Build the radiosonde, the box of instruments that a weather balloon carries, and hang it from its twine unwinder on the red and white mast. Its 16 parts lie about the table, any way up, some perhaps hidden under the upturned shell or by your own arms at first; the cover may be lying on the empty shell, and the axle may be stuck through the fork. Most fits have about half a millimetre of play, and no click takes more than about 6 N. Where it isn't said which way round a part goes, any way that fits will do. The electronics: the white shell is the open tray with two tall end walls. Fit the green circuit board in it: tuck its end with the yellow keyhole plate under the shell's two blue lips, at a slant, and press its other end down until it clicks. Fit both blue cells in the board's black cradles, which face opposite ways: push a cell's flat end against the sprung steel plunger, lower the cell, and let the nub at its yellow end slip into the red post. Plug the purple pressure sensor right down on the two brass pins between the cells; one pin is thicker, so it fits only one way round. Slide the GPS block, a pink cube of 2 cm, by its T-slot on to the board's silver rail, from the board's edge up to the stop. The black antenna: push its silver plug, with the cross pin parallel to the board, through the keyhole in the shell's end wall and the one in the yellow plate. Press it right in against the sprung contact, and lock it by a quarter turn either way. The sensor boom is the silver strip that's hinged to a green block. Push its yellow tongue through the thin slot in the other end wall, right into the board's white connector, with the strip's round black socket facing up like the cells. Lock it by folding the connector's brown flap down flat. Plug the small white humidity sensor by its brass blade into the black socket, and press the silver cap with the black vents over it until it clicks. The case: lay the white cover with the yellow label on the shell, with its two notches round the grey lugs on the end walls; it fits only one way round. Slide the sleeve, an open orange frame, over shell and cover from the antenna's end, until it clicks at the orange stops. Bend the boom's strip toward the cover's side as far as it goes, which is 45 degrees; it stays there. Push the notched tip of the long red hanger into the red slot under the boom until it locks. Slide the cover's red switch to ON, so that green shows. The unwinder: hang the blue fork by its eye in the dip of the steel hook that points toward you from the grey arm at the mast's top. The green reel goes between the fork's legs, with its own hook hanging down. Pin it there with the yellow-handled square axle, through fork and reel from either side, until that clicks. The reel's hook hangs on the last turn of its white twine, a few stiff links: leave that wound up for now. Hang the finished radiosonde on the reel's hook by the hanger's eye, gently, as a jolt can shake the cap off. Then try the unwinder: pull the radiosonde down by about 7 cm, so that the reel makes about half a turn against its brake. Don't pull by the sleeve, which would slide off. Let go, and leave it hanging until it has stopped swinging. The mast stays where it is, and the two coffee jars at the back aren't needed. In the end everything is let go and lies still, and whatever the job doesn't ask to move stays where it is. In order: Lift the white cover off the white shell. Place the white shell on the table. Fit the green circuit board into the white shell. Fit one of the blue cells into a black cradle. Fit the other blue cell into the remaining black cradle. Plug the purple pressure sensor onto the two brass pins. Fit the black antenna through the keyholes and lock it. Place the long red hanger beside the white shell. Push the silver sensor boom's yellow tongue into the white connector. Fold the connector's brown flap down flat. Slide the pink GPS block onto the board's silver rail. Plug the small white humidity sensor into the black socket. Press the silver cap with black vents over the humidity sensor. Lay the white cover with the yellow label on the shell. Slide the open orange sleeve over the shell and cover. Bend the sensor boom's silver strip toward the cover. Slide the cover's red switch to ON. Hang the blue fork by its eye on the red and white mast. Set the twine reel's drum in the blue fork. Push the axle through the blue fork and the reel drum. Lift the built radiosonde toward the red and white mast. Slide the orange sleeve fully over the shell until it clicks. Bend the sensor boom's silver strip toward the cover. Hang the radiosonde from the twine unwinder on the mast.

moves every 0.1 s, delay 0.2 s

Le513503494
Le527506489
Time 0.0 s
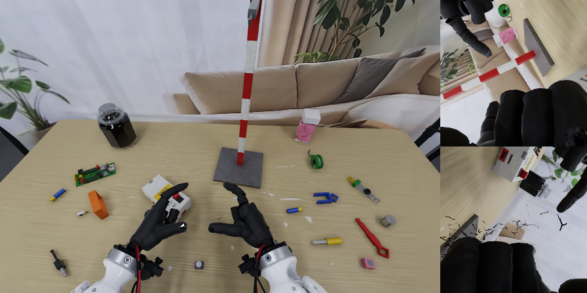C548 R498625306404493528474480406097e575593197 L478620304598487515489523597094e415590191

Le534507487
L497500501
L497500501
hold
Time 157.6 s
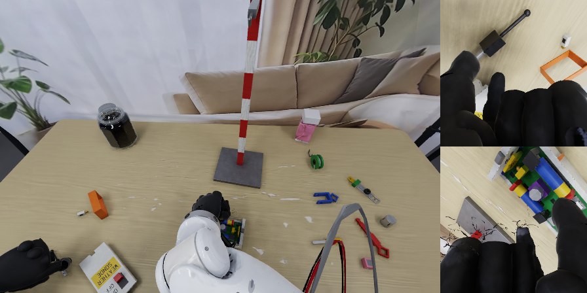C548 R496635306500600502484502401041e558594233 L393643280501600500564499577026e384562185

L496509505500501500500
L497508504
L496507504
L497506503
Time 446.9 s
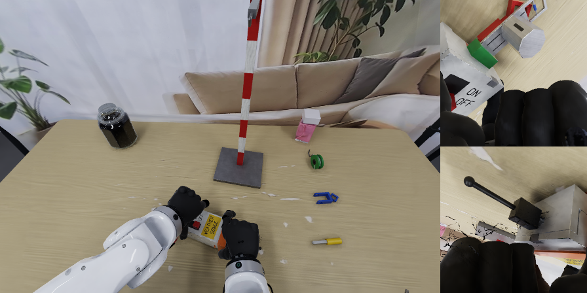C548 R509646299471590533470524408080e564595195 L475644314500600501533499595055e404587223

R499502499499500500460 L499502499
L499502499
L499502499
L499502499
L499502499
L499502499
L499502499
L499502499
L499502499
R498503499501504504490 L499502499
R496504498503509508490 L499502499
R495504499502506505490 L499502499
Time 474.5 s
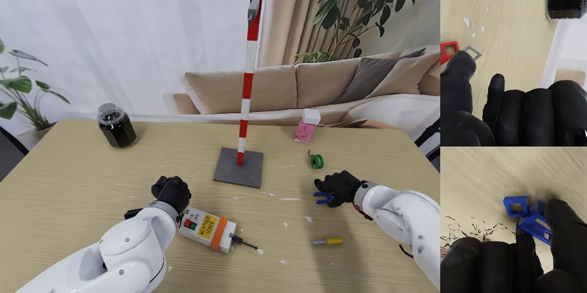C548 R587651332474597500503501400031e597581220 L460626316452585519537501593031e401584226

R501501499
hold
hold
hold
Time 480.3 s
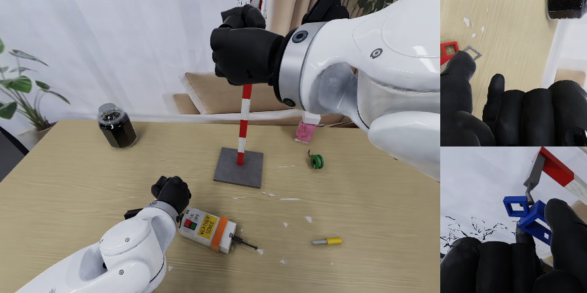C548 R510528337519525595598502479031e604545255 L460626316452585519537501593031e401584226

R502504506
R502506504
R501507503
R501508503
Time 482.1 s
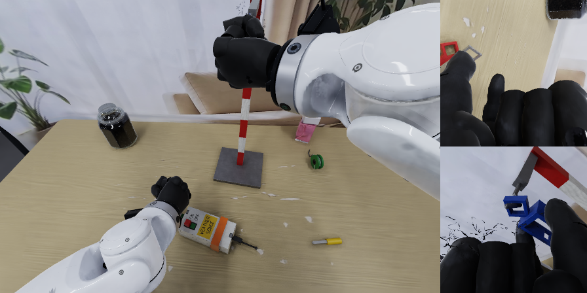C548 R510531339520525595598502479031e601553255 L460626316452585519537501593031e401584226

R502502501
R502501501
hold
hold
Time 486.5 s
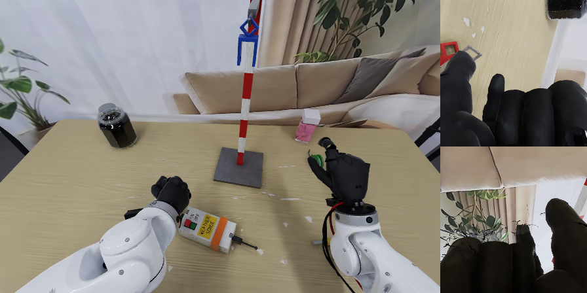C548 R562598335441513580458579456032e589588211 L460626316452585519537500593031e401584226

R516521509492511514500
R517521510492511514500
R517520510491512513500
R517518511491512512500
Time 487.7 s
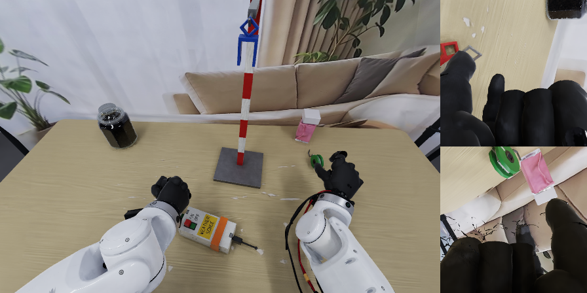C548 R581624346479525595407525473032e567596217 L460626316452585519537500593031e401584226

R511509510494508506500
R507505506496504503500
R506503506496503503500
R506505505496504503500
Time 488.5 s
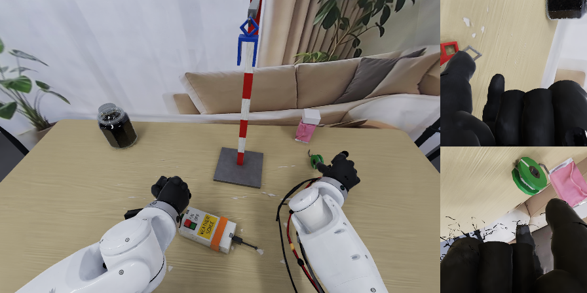C548 R587631351491537592401508487032e561595227 L460626316452585519537500593031e401584226

R505503505497504503500
R504501504498502501500
R502499503
hold
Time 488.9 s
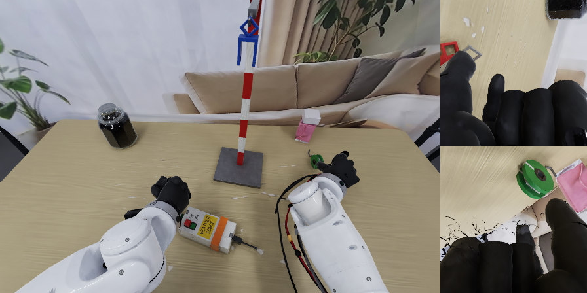C548 R588633353494541591400505491032e560595231 L460626316452585519537500593031e401584226

hold
hold
hold
hold
hold
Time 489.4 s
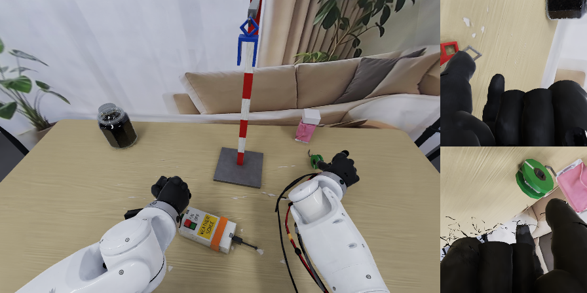C548 R589633353494541591400504491032e559594232 L460626316452585519537500593031e401584226

hold
R501510506500500502500
R501518511501500503500
R502518510501501503500
R501515508500501503500
R501512508
R500510507
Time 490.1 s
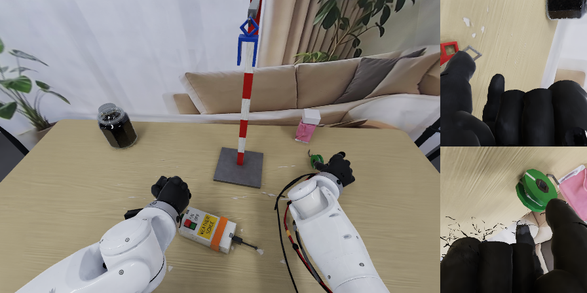C548 R589639357493540591400501491032e558593237 L460626316452585519537500593031e401584226

R500508505500500501500
R500507504
R500504503
R499502504501500501491
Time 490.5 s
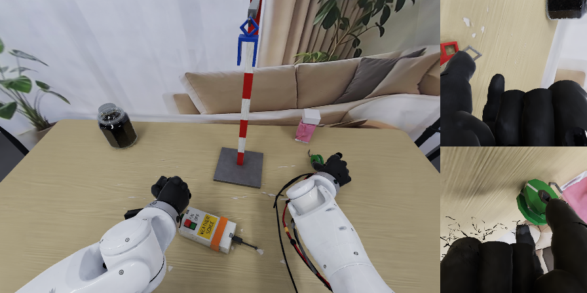C548 R589643359492540591400500491032e557591241 L460626316452585519537500593031e401584226

R499502506501500501491
R500502507
R499501505
R499500502500500500479
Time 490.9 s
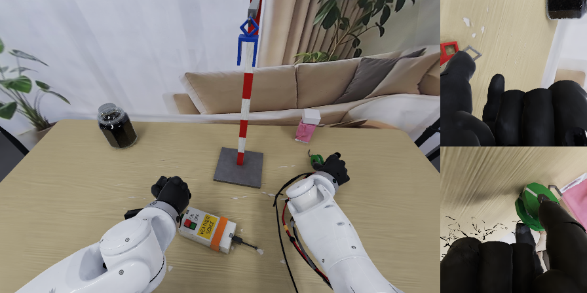C548 R589644361491540591400499491023e557589244 L460626316452585519537500593031e401584226

R499500500500500500479
R499500500500500500486
R500500500500500500486
R500500500500500500486
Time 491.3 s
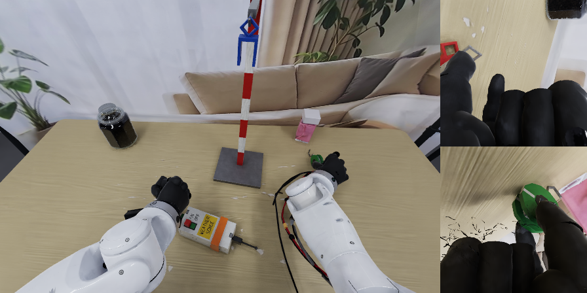C548 R589644362491540591400499491020e556589245 L460626316452585519537500593031e401584226

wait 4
R500485500 L497495500495499496536
R500471500 L494491500490497493536
R498467489503497497490 L492486504491497493518
R496472477503495493490 L494487504492497493500
R495483473502495493490 L495489503494498494500
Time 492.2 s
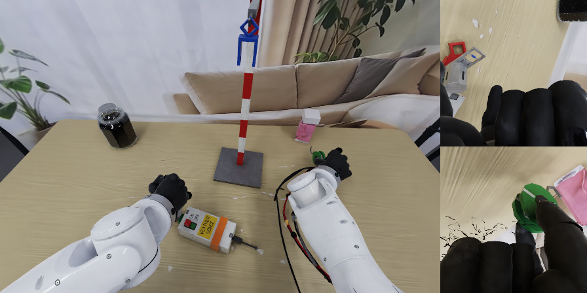C548 R589637362491540591400500491020e558591241 L460624315457590509535507593065e401583227

R492486473503493492490 L497490504494498495500
R490489469503492491490 L498490503493498495500
R489493467503492491490 L499490503494498494500
R487491468503491490490 L499490503494498494500
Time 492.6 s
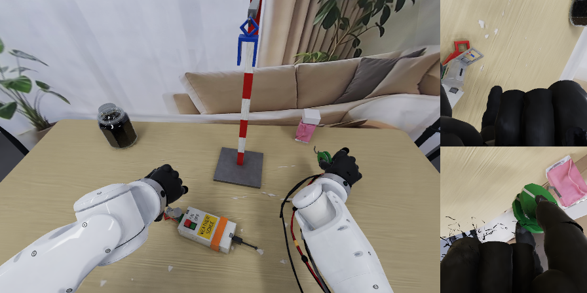C548 R587629351488538592402511483020e562595226 L458621316465594498534515593066e400583229

R485490468503490489490 L500491502492497494500
R486491472503491491490 L500491503493497494500
R483491472503491492490 L501490504494498494500
R481489471503490490490 L502490503493498494500
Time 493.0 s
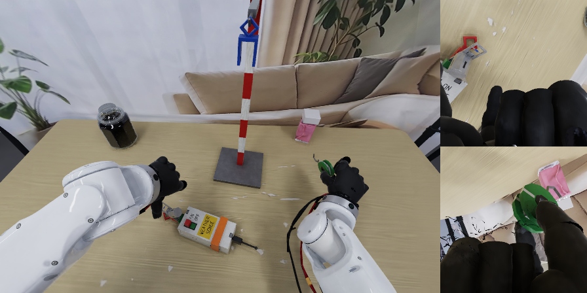C548 R582626339482536592407526472020e568596211 L459617316474595486532522592066e402583232

R482492474503491491490 L502491503493498495500
R481492476503491492490 L503491503493498494500
R477490475503489492490 L504491503492498493500
R479491477502490492490 L503491503494498495500
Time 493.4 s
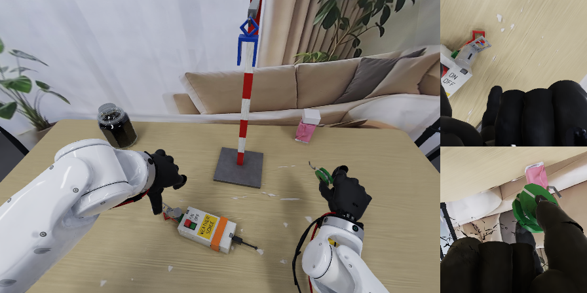C548 R576622329475534591416539462020e573594199 L460614316482595475532529590066e404583235

R478491478502490492490 L504491503494498495500
R474489478503489492490 L507491502492498494500
R474490479503490493490 L506491503493497494500
R473491481503490494490 L507492503494497494500e498491513
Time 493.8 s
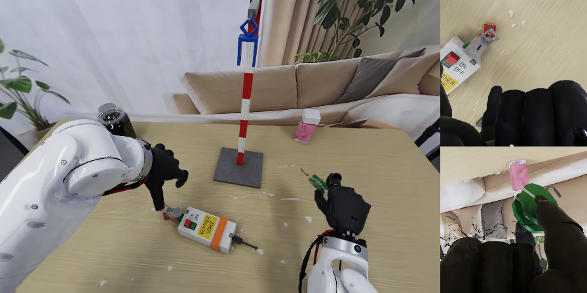C548 R567617320467535588427550453020e578591191 L462611316491593465533536587066e406582239

R470490482503489494490 L508492502493498494500e496489514
R470490483503489494490 L506492503493498495500
R468490484503489494490 L507492502493498495500
R467489486503489494490 L510492502493498494500
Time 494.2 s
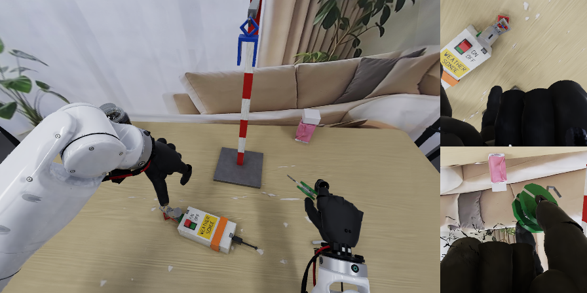C548 R556613313458535584440558446020e582587187 L466608317500589455534542584066e407580245

R466489486503489495490 L510492503493498494500e499489514
R478494491502493497490 L506495502495498497500e492487511
R477494493501493498490 L504495502496498498500
R470491493502491497490 L509494501494498495500
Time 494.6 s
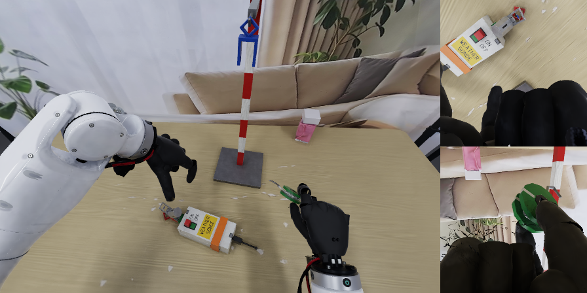C548 R544609308449535579453565441020e586585186 L470605317508584446536548580066e409578249

R464489492503490496490 L512493501493498494500
R477493495502494498490 L507495502495499497500e496489509
R478493496502494499490 L508494502495499497500e494487510
R470491496502492498490 L509494502494498496500
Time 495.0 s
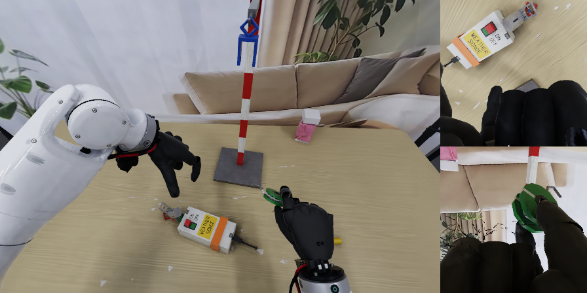C548 R533606305442535574463569438020e587585187 L474603317514579440537552577066e409575252

R463489495503490497490 L513493501493498494500
R477493497502494498490 L508496501496499496500
R477494499501495499490 L509495502496498497500e497490508
R470492499502493499490 L513493501493498495500e498487511
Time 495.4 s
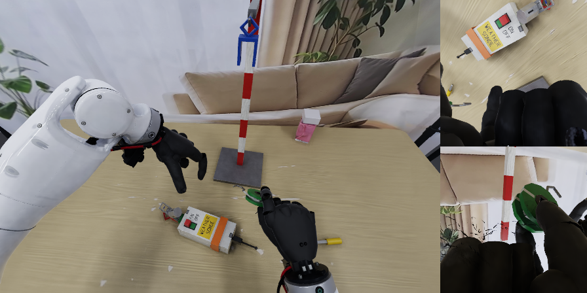C548 R522603304436535569472572437020e586586189 L478600317520573434539556573066e410572256

R465489499503492499490 L512493502493498496500
R476493500502495499490 L508496502496498497500
R480495501501496500490 L509496501496499497500
R481497501501496500490 L509496501496499497500e500492507
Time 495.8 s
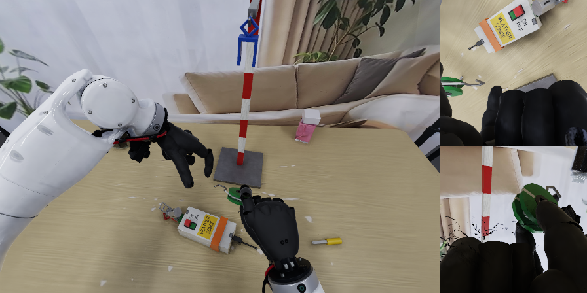C548 R511600303432535564479575437020e585588192 L482598317526566429541559570066e410569259

R482496501501496500490 L509496501497499497500e498491507
R486497501500497500490 L505498501498499499500
R488497501501498500490 L504499501497499499500
R490498501501498500490 L505498501
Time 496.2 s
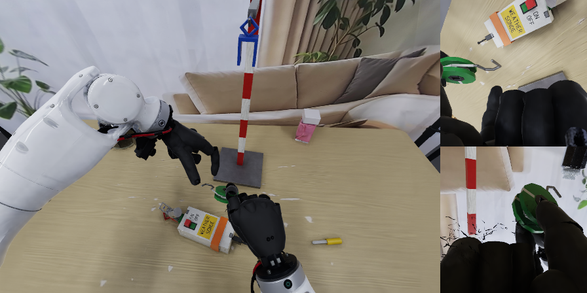C548 R504599304429534561482575437020e582590195 L486596317529561426543560567066e411567261

R491498500 L504499501498499499500
R492498500500498500490 L504499500e496493503
R492498500 L504499500498500499500e495492504
R492498501501498500490 L502499501499500499500
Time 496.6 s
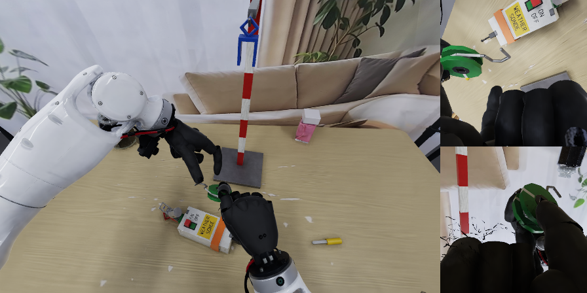C548 R500598304427534560484576437020e581591197 L488596317531558425543561566066e412567262

R495499500
R498499500
hold
hold
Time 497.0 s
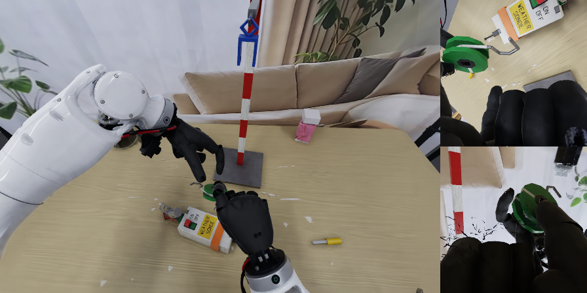C548 R498598304426534559485576437020e580591198 L489595317532557424544562565066e411565263

hold
L502507492
L504512486500501501500
L504515484
L504510489
L502508491500500501488
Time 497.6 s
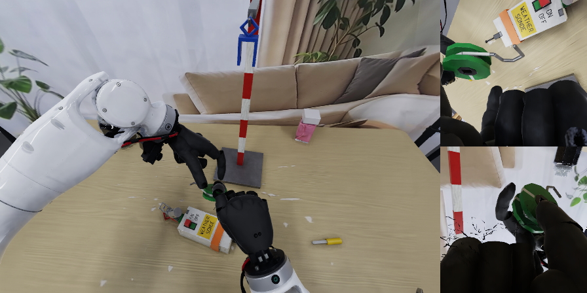C548 R498598304426534558485576437020e580591198 L490598314531557424545562565066e410567261

L502507492501500501488
L501507493500500500495
L501506493e495499498
L501504495e496497499
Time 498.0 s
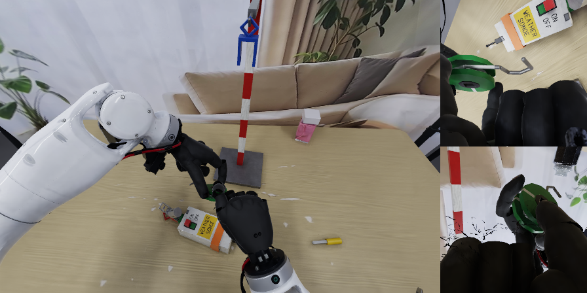C548 R498597304426534558485576437020e580591198 L491601311530558424544562565057e409568259

L504500497
L507495499
L506495499501501500460
L503498499501501501460
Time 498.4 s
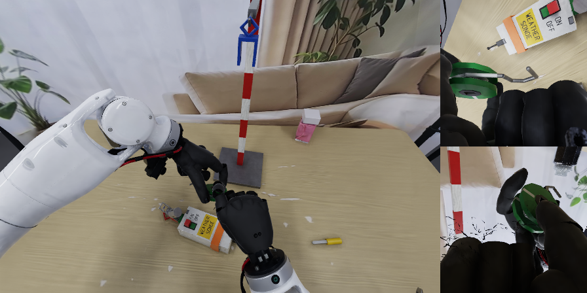C548 R498597304426534558485576437020e580591198 L492602309531557424544562565057e408568259

L501500499500500501460
L501500499500500500460
L501500500500500500460
hold
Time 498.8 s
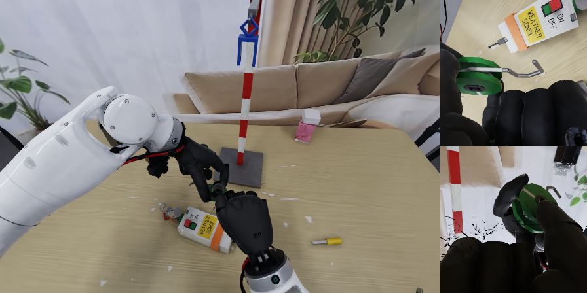C548 R498597304426533558485576437020e580591198 L493601309530558424544562565048e409568259

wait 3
R500500500500500500517
R500500499500500500517
R506497494500500500513
R512494490
R511496492
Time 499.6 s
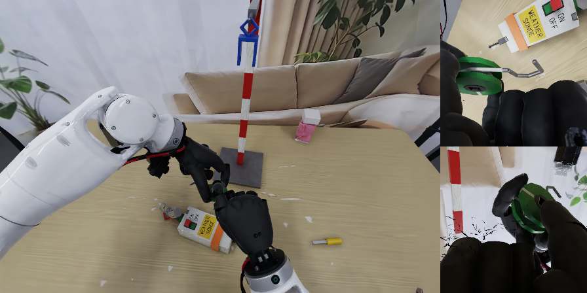C548 R498597304426533558485576437026e580591198 L493601309530558424544562565048e409568259

R508496492
R508496492
R508497492
R506497494
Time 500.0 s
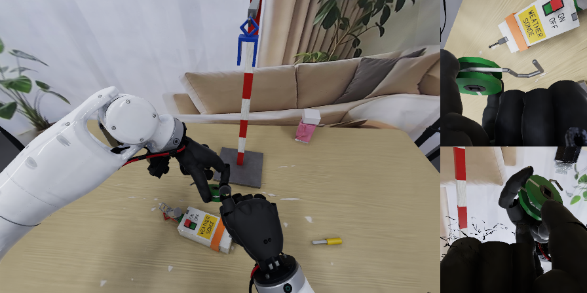C548 R502595301426533558485576437027e584588195 L493601309530558424544562565048e409568259

R505497494
R506497494
R506498494
R506498495
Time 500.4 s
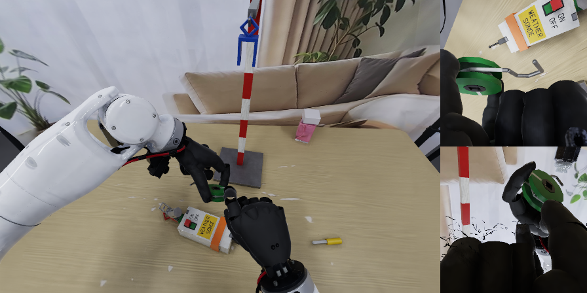C548 R504593298426533558485576437027e587587193 L493601309530558424544562565048e409568259

R503499497
R502500499
hold
hold
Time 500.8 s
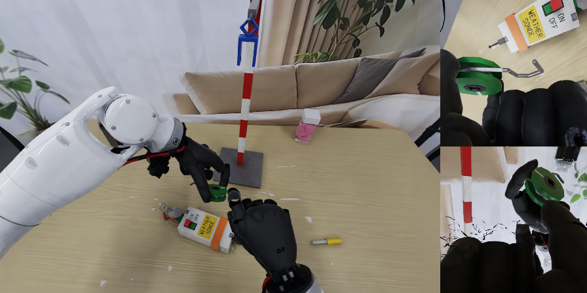C548 R505593297426533558485576437027e589585192 L493601309530558424544562565048e409568259

R514504505494500497496
R527508512489499494500
R531507515489499493500
R531508512490500494500
R532511510489500494500
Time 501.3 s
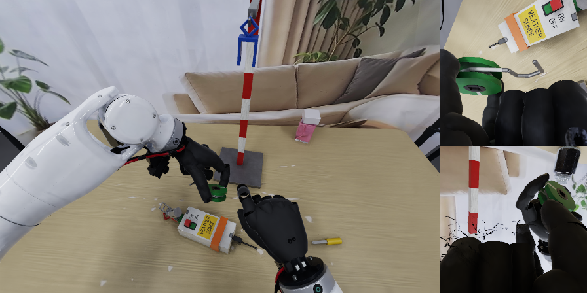C548 R512595300427543554489570429027e594581192 L493601309530558424544562565048e409568259

R532512510489499493500
R533512508489499494500
R534513507489500494500
R534515506489500493500
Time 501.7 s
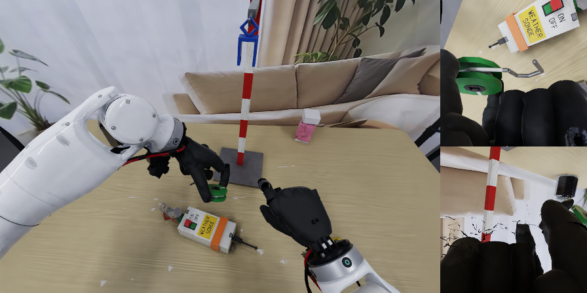C548 R525600304431556545495558419027e603574194 L493601309530558424544562565048e409568259

R521509504494500496500
R521510502494500496500
R527517500490499496500
R535519502489500494500
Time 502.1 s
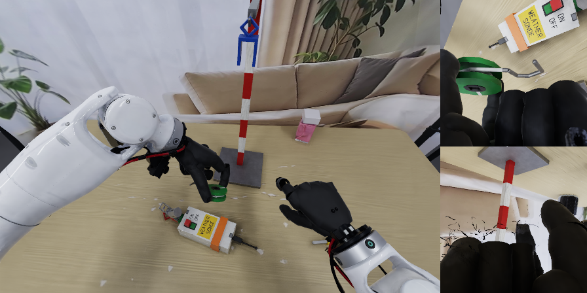C548 R535604306434566537498547412027e610566195 L493601309530558424544562565048e409568259

R524513502493500496500
R522514500493500496500
R527519497491500496500
R534521498490500495500
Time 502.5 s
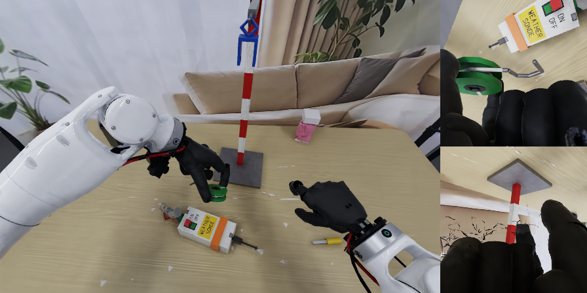C548 R545610306438573528501536407027e614560197 L493601309530558424544562565048e409568259

R523514498493500496500
R522515497494500496500
R526520494492499496500
R533524494491500495500
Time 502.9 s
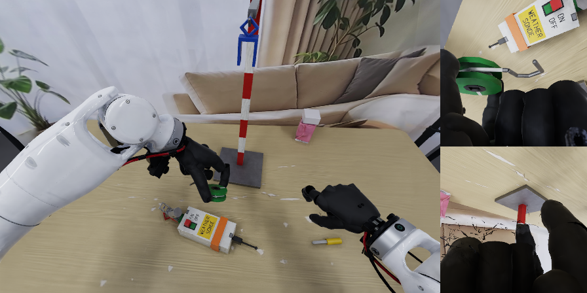C548 R555616305441579519503525403027e617554198 L493601309530558424544562565048e409568259

R522515496494500497500
R521516494494500497500
R525520492493500497500
R529523491492500496500
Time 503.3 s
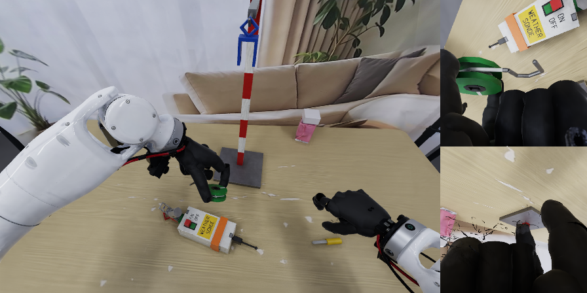C548 R564623303444583510505516401027e618550199 L493601309530558424544562565048e409568259

R521517494495500497500
R517514494496500498500
R515513492496500498500
R515512493496500498500
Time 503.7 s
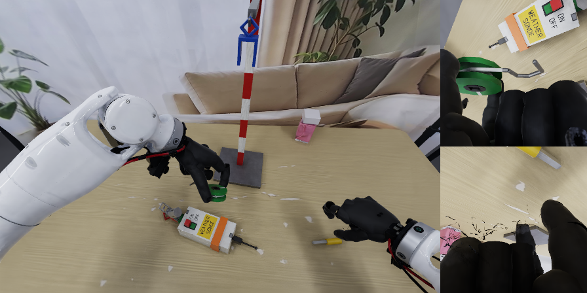C548 R573630300448585503506507400027e619548200 L493601309530558424544562565048e409568259

R512510494497500499500
R510509496
R507507496498500499500
R506507496
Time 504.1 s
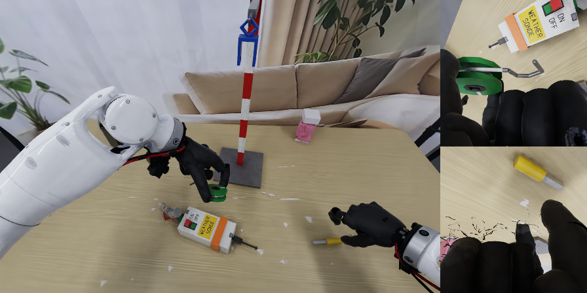C548 R577634298449586500506503400027e620548200 L493601309530558424544562565048e409568259

R506506497
R507506497498500499500
R506505497
R504503499
